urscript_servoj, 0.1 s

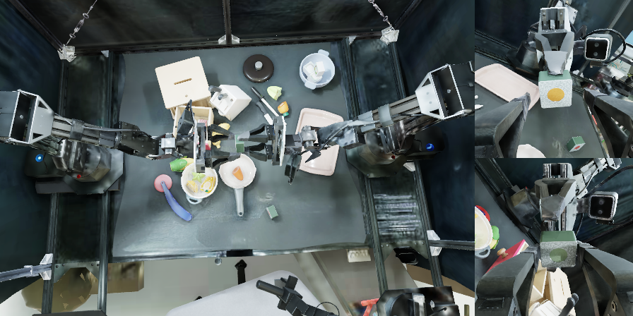R joints 3 -5 55 4 -52 -63, -20 -24 226, -2 100 1, 49 1 87, 36. L joints -5 0 49 -6 -47 -25, -24 -6 221, -1 -100 -3, -88 0 48, 60. Camera -235 -3 981, 23 -1 -97, -6 -100 -1
servoj([0.0581, -0.0845, 0.9596, 0.0683, -0.9053, -1.1066]) # right
rq_move(102) # right
servoj([-0.0820, 0.0051, 0.8484, -0.1033, -0.8238, -0.4290]) # left
rq_move(2) # left

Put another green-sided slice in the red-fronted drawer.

rq_move(255) # right
servoj([-0.0792, 0.0024, 0.8350, -0.1173, -0.8197, -0.4298]) # left
